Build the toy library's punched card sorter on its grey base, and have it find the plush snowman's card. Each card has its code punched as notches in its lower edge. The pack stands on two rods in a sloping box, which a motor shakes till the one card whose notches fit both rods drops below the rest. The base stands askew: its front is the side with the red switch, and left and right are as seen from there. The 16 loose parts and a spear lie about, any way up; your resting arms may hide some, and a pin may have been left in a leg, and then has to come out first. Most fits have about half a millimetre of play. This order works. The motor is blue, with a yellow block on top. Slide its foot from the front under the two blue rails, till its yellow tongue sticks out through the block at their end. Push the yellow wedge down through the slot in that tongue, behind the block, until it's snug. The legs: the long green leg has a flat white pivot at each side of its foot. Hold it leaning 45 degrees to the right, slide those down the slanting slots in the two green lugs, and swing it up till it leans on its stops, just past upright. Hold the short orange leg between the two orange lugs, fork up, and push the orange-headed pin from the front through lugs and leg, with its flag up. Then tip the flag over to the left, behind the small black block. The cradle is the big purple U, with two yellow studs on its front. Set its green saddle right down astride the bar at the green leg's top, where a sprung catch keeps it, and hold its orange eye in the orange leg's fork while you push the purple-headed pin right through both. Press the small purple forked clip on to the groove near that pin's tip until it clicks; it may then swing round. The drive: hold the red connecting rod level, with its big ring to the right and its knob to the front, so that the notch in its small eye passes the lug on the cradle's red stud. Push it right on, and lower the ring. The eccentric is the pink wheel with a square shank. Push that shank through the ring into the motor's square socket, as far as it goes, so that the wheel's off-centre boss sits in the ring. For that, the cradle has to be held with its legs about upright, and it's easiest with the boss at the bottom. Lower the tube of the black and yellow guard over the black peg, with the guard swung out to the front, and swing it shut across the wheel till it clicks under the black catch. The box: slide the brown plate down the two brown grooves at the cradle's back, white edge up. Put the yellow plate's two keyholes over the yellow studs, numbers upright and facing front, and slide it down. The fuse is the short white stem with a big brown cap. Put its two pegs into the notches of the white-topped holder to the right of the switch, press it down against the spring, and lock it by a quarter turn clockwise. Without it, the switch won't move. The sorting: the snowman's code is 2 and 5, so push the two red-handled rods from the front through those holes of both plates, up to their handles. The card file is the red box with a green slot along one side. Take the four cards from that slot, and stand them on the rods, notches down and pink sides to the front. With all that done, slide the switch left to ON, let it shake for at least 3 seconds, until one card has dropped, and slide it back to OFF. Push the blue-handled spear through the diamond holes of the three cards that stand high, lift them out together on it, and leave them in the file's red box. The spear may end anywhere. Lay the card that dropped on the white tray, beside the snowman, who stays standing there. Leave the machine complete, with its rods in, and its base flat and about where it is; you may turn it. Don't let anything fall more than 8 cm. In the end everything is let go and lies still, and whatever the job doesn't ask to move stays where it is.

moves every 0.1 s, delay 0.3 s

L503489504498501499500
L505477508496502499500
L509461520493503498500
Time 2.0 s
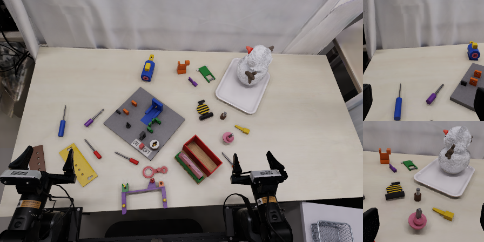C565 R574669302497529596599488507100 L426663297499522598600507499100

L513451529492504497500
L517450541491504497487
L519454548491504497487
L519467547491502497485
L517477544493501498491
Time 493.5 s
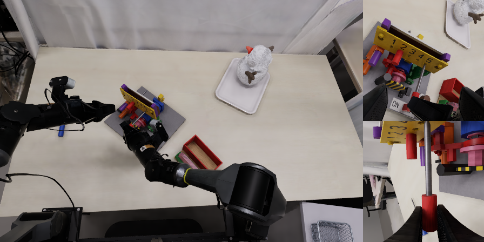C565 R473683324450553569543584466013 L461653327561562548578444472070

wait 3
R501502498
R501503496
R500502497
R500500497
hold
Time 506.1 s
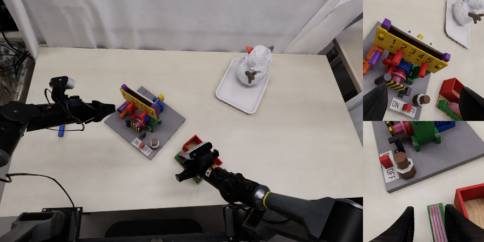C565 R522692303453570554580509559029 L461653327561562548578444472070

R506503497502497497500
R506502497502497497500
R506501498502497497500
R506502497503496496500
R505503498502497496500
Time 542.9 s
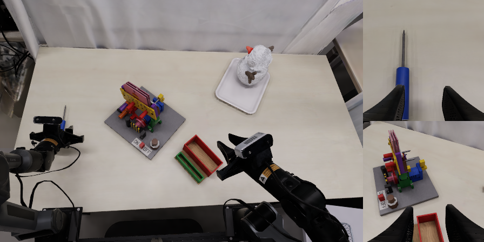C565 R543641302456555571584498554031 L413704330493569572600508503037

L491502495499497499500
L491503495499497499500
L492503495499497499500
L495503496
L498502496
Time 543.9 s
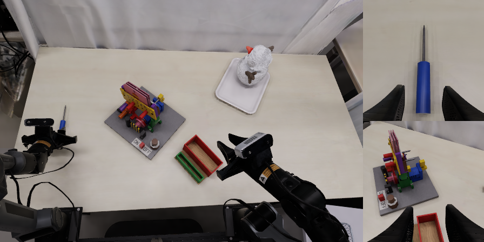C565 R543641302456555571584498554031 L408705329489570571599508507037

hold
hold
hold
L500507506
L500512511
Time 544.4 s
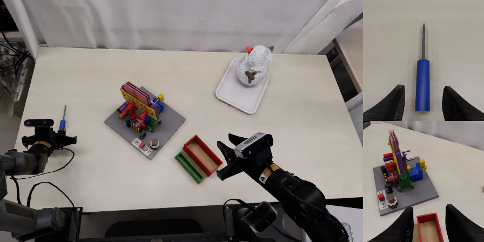C565 R543641302456555571584498554031 L409706328490570570599507508037

L499512514
L499508517
L499506516503500502500
L499506514
L498504512
L498503511
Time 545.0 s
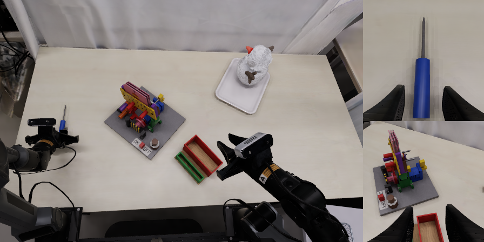C565 R543641302456555571584498554031 L408711331490571569599506508037

L499503511
L499503511
L499502511
L499500509
L500499507
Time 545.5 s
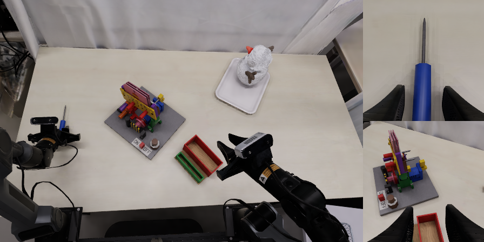C565 R543641302456555571584498554031 L408713334489571570599507508037

L500498505
L500498505
L500498505
L500498505
L500498504
L500499503
hold
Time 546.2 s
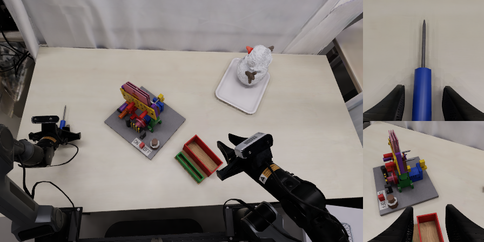C565 R543641302456555571584498554031 L408714335489570570599507508037

hold
hold
hold
L500500500500500500463
L500500500500500500463
L500500500500500500479
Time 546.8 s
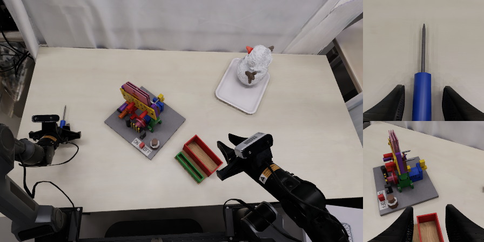C565 R543641302456555571584498554031 L408713336489570571599508508029

L500500500500500500484
L500500500500500500484
L500500500500500500484
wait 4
L499488499
L499477499
L517467499499506500490
L536464499498512499490
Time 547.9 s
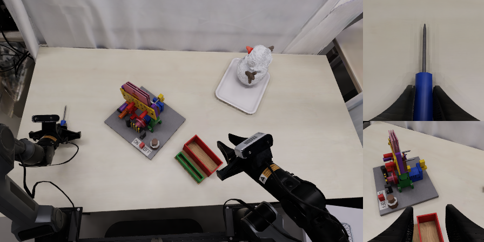C565 R543641302456555571584498554031 L408713336489570571599508508017

L545470495498516500490
L544477492497517501490
L541481490497516502490
L539481487497515504490
L537480486498515505490
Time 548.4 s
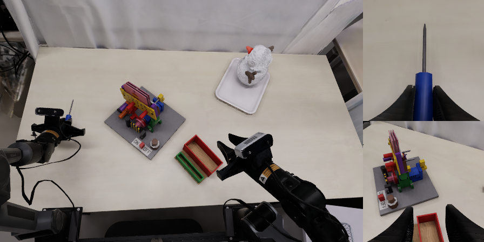C565 R543641302456555571584498554031 L420700336499570572599508493017

L533480486499514506490
L533476482501515508490
L534471479502517511490
L532467479504516514490
L527465480506515516490
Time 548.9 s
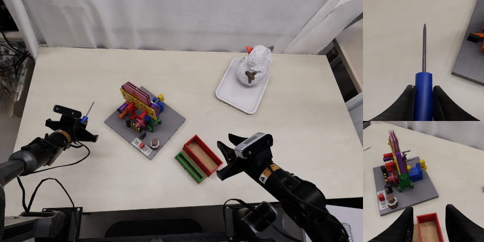C565 R543641302456555571584498554031 L438690330512571569593516468017

L524465488509513517490
L523465495511511517490
L526467506513508516490
L529468512514508516490
L521476512511504511490
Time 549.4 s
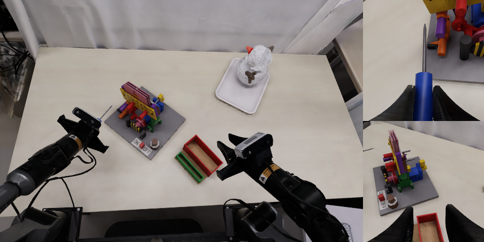C565 R543641302456555571584498554031 L450678325514568572579536451017

L512485510508501507490
L504491507505499505490
L502493506504499504490
L502493505504499503490
L502493505504499503490
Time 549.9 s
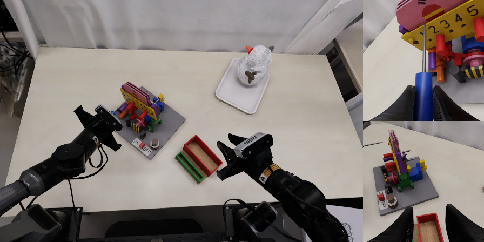C565 R543641302456555571584498554031 L461670328513560579568552448017

L502493505504499503490
L499494505503499502490
L497496504502498501490
L496497504
L495497503
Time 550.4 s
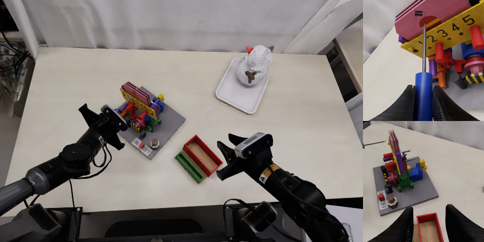C565 R543641302456555571584498554031 L464668329514558580566555449017

L495496503
L495496503
L496497503
L497498502
L498498501
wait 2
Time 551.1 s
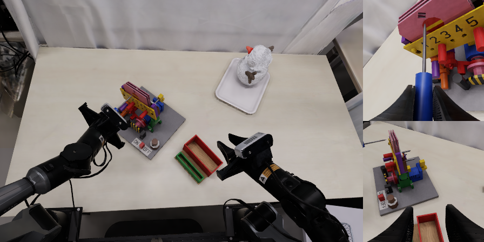C565 R543641302456555571584498554031 L463668330512558581566556450017

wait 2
L500500502500501499490
L500500503499502497490
L503500504499502497490
L506500505
L508500506
L508501507
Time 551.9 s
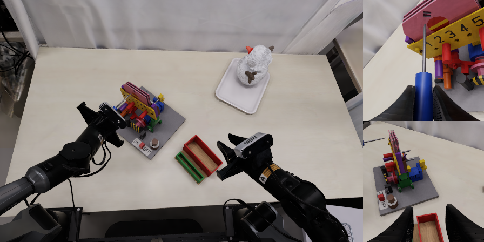C565 R543641302456555571584498554031 L462668331512557581567556451017

L509502508
L510502509
L511501509
L510501508
L509501507
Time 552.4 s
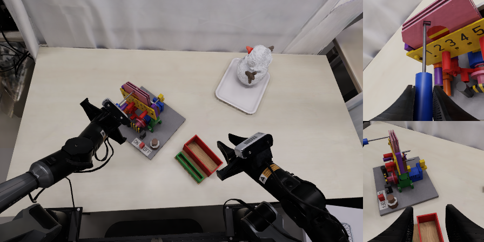C565 R543641302456555571584498554031 L465667334513557581567555450017

L508502506
L508502506
L508502506
L506502504
L505502502
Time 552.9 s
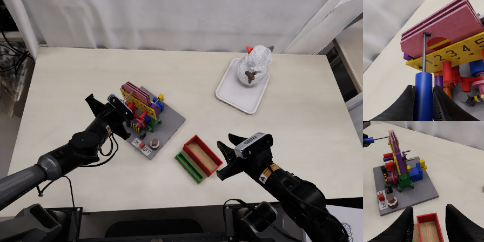C565 R543641302456555571584498554031 L467667337513557581567555450017

L503502501
L503502500
L503501500
L503501500
L502501500
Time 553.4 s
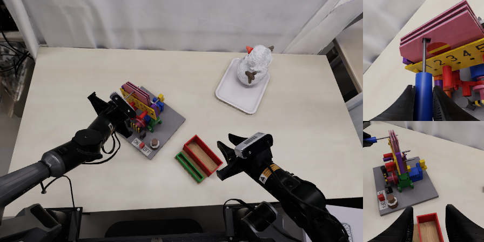C565 R543641302456555571584498554031 L468667338513557581567555450017

hold
hold
hold
L505500507
L511500513499500499490
L514500517
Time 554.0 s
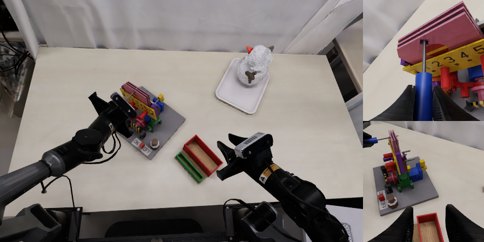C565 R543641302456555571584498554031 L469668338514558580567554449017

L515500517498499498490
L511500513
L508500510
L505501507
L505500506
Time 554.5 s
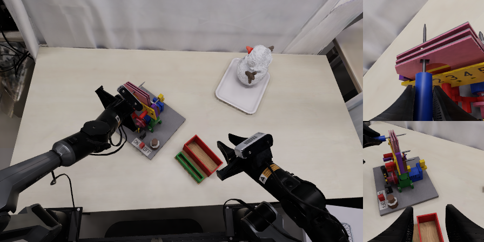C565 R543641302456555571584498554031 L474668345515558580568553449017

L503496504
L501492503
L498487501501500499490
L496483500503500498490
L495477500504499497490
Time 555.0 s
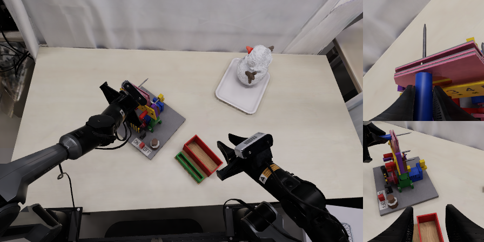C565 R543641302456555571584498554031 L476667347515559580568552449017

L494474500504499497490
L494469501504499498490
L494465502503499498490
L494462502503499498490
L493462502
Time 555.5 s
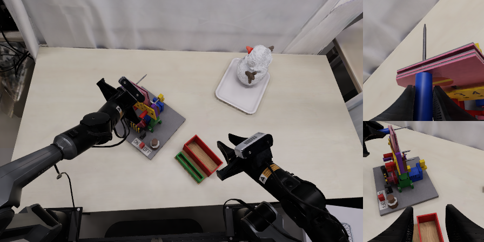C565 R543641302456555571584498554031 L474661348516556581569552450017

L495473501
L497483499
L499491498
L499493498
L499493499
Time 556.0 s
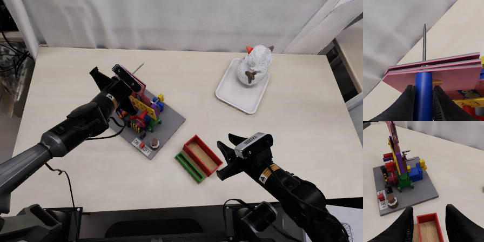C565 R543641302456555571584498554031 L473651349515555582570552452017

L500493499
L500494499
L500495499
L500497499
hold
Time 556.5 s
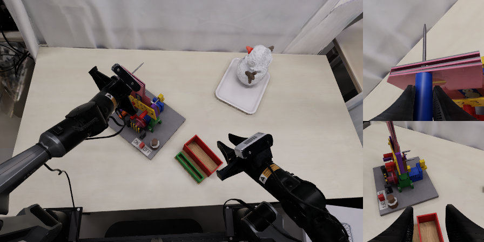C565 R543641302456555571584498554031 L472650349515555582571552452017

hold
hold
hold
hold
hold
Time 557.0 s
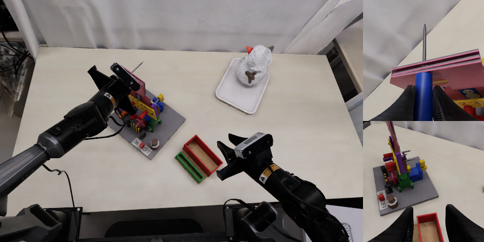C565 R543641302456555571584498554031 L472649349515554583571552452017

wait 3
R509503501500505500500 L512495499500501500490
R519507502500509500500 L524490497500502499490
R530511503500514500500 L536491495
R536514502500517499500 L543497495498502499490
R533513501500516500500 L537502496497501499490
R535514499499517500500 L537504496
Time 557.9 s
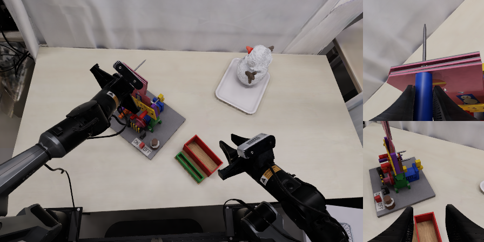C565 R548642302462554575589498546031 L480645348518553583571552452017

R537515498499519500500 L539504495498501499490
R534515498499517500500 L536505495
R533516496499517499500 L537505495498502499490
R533516494500518499500 L539506494
R529514494500516499500 L535507495
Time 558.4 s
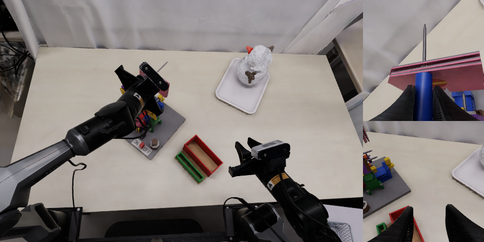C565 R560647303478554581596499527031 L494645346520555581571549449017

R524512494499515499500 L537510492498501499490
R521511493499513499500 L538511492499502499490
R516510494499511499500 L534510492
R507508495499506500500 L535512490499502499490
R501504498 L536513489
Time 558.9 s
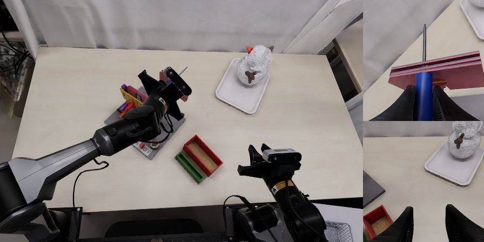C565 R572652301495553585600498506031 L510646344523556579571546447017

R498500500 L532513489499501500490
R498500500 L532515486499502500490
L533517484499502499490
R498500500 L530516485
L528518482499502499490
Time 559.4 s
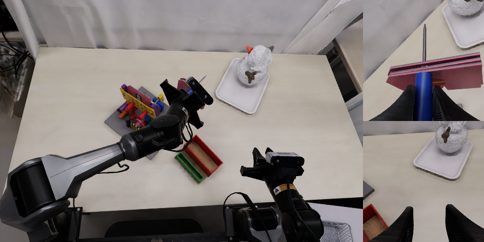C565 R575654300500554584600498502031 L524651339526557578570544444017

L527520478498502499490
L524519480
L521521476499502499490
L518524473499502499490
L515523475499502499490
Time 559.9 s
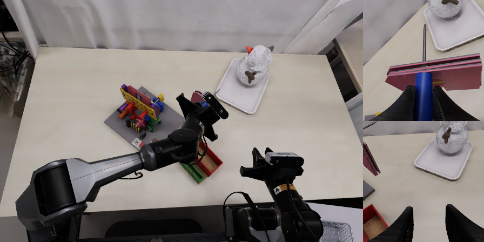C565 R574654300499554584600499502031 L536658331530559575569541441017

L511527472499503499490
L507531469498503499490
L505529471499503499490
L501526472499503499490
L498523474499503499490
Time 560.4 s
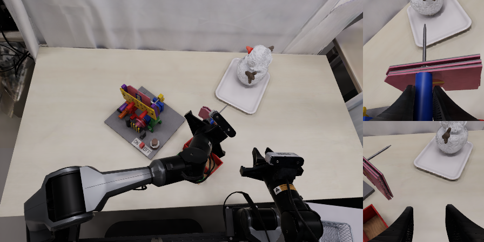C565 R574654300499554584600499502031 L541666320533559573569537438017

L495521477499503499490
L496516480499503498490
L498509488
L497507490
L496506491
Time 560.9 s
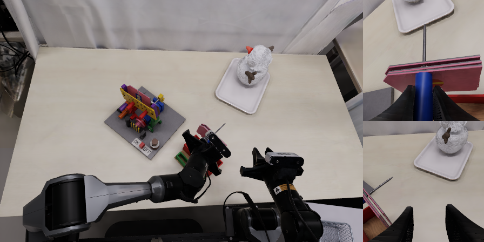C565 R574654300499554584600499502031 L540676310537561570568534435017

L495507491
L496508491
L496507492500502500490
L496507492
L496507493
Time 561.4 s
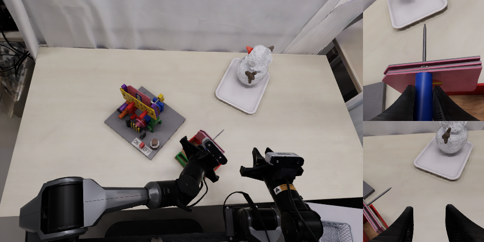C565 R574654300499554584600499502031 L539678306538560570568533434017

L497506493
L497504495
L498502497
L499501498
L499501498
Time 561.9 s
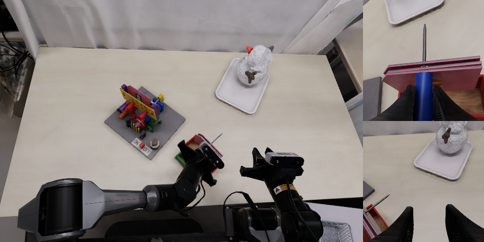C565 R574654300499554584600499502031 L538680304539561569567532433017

L499501499
L499501499
L499501499
hold
hold
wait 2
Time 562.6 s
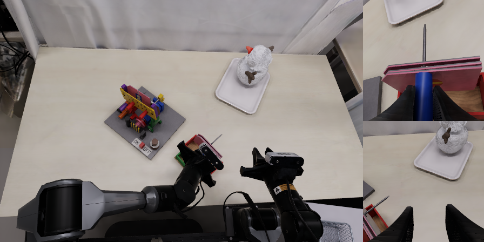C565 R574654300499554584600499502031 L538680304540560569567533433017

L500507502
L500515504499499501490
L501522504
L501529504498500503490
L501530504498500503490
L501528505498499503490
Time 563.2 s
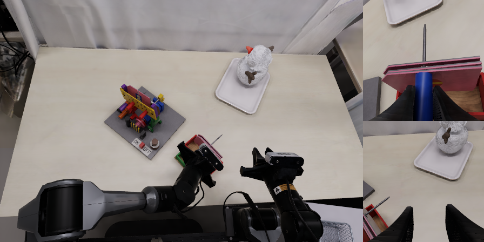C565 R574654300499554584600499502031 L539682304540560569567533433017

L500522505498499503490
L500519505
L500515505
L500514505
L500510505
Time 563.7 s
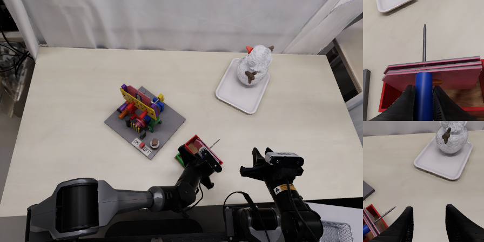C565 R574654300499554584600499502031 L539692304538563567565533432017

L499511505499499502490
L499511505498499502490
L499512505498499502490
L500512505
L500509504
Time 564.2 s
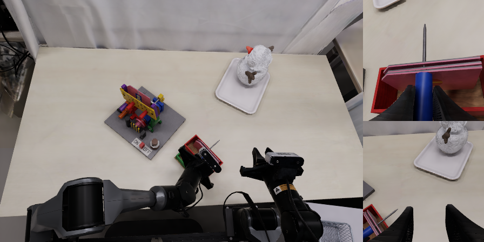C565 R574654300499554584600499502031 L540695304538564567565533431017

L500506504
L500504504
L500504504
L500504504
L500504504
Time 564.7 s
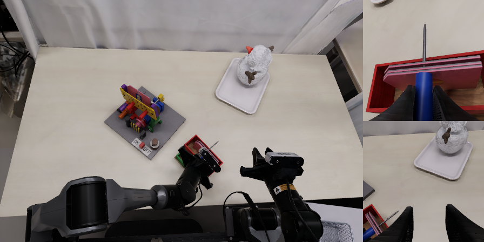C565 R574654300499554584600499502031 L540697304538565566564533431017

L499504503
L499503502
L499503501
hold
hold
hold
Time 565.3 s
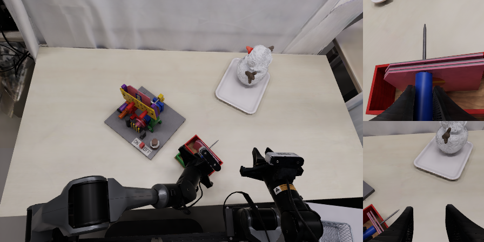C565 R574654300499554584600499502031 L540698306537565566565533431017

hold
hold
L500500500500500501514
L500500500500500501512
L500500500500500501509
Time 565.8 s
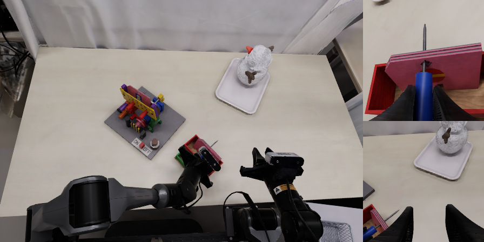C565 R574654300499554584600499502031 L540698305537565566565533431018

hold
hold
hold
hold
hold
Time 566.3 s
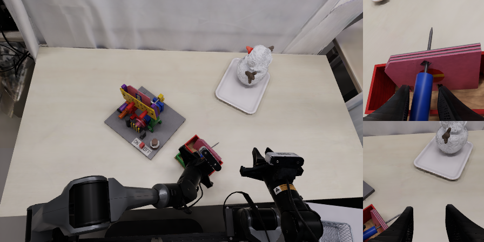C565 R574654300499554584600499502031 L540698305537566566565533431028

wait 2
R492494505497496500500 L495492491
R484488511495492500500 L491485482
R475482518492489500500 L482476486500499499500
R469480522491488500500 L477471492500498499500
R471481522491490499500 L475471500499496499500
R473484523492491498500 L472473509499495500500
R472487524492490498500 L470476516498494500500
